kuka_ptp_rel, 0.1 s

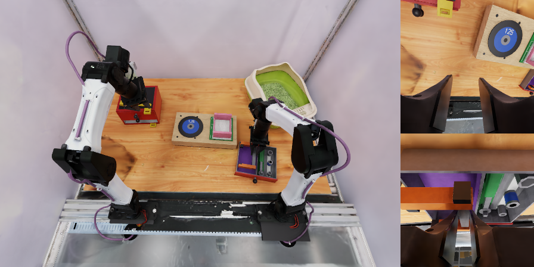R joints 14 105 73 -66 -3 23, 252 -217 60, -15 2 -99, -17 -99 1, 14. L joints -5 96 111 -78 4 -19, 347 254 272, 43 -11 -90, 18 -96 20, 39. Camera -115 11 854, 50 2 -86, 2 -100 -2

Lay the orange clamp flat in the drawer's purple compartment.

R: PTP_REL {A1 0.15, A2 -0.06, A3 -0.08, A4 0.05, A5 0.15, A6 0.18}
R: GRIP(0.0)
L: GRIP(40.4)
